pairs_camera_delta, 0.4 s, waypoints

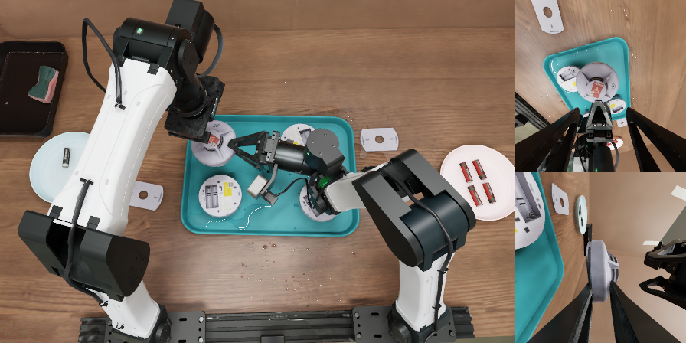R -47 -53 729, -97 -23 11, -6 -21 -98, 23. L -94 -90 649, 11 23 97, 25 -95 19, 62. Camera 809, -1 -33 -94

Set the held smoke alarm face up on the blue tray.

R: position x=+0 y=+1 z=+0 rotation rx=-0.1 ry=-0.2 rz=-0.1 grip=-23 | L: position x=-2 y=+11 z=+16 rotation rx=-0.5 ry=-0.2 rz=+0.9 grip=-1
